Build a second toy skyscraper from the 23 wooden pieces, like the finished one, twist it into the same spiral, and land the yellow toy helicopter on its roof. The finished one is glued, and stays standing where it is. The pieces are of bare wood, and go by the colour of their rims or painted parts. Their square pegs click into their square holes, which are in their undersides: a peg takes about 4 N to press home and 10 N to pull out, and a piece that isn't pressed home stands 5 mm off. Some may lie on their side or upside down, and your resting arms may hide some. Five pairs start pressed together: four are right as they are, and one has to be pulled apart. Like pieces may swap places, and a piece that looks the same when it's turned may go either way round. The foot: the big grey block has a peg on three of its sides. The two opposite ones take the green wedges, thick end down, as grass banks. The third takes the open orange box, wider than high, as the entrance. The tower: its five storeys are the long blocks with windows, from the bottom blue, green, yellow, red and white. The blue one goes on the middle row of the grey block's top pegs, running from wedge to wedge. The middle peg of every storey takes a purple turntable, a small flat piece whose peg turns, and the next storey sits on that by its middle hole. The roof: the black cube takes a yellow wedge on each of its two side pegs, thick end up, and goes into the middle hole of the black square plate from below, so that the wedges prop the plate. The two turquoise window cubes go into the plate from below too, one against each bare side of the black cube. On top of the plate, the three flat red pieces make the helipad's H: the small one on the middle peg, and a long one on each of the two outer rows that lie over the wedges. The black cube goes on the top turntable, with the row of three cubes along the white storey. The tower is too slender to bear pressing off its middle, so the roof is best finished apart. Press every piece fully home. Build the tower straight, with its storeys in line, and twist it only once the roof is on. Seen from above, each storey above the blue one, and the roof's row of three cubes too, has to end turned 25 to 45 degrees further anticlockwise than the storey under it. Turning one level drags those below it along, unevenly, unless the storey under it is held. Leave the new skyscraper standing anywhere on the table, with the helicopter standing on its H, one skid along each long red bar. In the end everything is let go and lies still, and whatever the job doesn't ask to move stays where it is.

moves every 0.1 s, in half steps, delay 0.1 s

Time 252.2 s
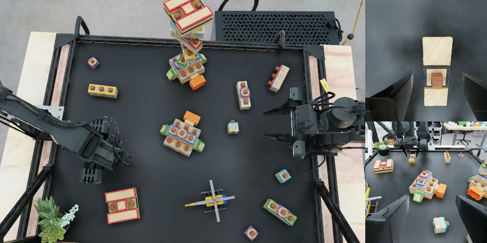C574 R553691304406533505505501600056 L431732289498600501495501400056

L500476500
L500472500
L500468500
L500470500
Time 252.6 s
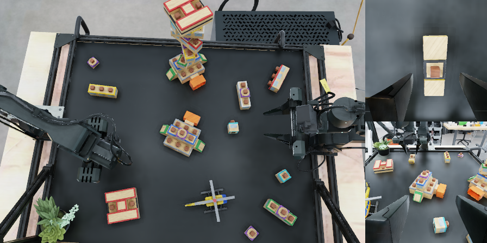C574 R553691304406533505505501600056 L431726288498600501495501400056

L502470501
L500476500
L500488500
L500496500
